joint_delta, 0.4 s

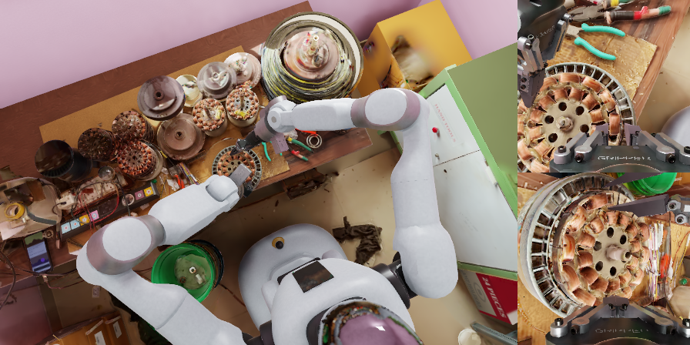R joints 27 70 -109 78 -17 24 4, 513 29 497, 6 65 -76, -2 76 65, 0. L joints -41 -68 116 -108 -104 19 -5, 402 19 504, 13 -32 -94, -93 -36 -1, 20. Camera 231 59 1735, 14 -7 -99, -44 -90 0

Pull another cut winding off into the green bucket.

R498501497500500497495500 L515490502514499491497499
